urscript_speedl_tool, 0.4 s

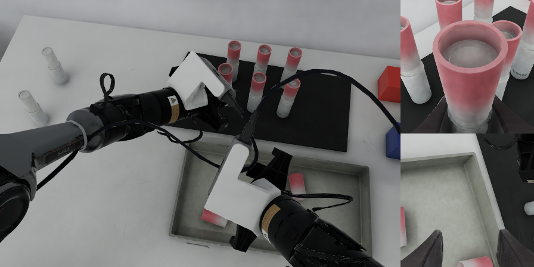R 61 557 214, -29 71 64, 42 -51 75, 38. L 44 603 412, 72 45 52, 59 -1 -81, 23. Camera 681, 0 88 47, 100 0 0

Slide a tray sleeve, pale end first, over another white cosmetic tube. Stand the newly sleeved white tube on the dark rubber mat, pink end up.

speedl(in_tool([0.003, -0.092, 0.053, 1.12, -0.68, 0.14]), a=5) # right
rq_move(145) # right
speedl(in_tool([-0.061, -0.020, 0.050, 0.09, -0.01, -0.07]), a=5) # left
rq_move(224) # left
